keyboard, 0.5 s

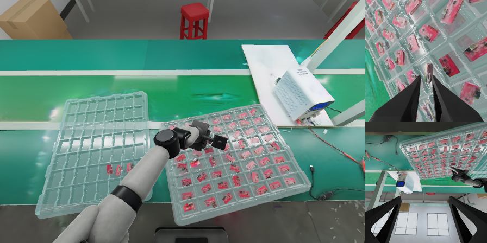R 312 261 -51, 2 81 58, -100 2 0, 89. L 97 569 237, 49 85 19, -32 38 -87, 21. Camera 615, 1 87 49, 100 -1 0

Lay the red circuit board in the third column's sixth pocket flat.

L> d2 f4 x9
